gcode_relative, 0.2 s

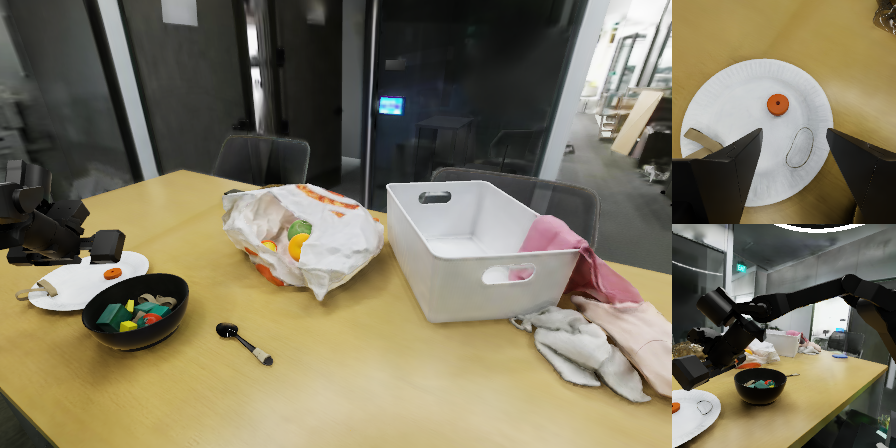R 460 360 90, 58 28 -77, 42 -91 -1, 58. Camera 105 -319 455, 84 33 -44, 37 -93 0

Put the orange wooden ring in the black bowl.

G91 G1 X7.9 Y15.8 Z-9.7 A0.9 B-2.4 C2.2 S60.1
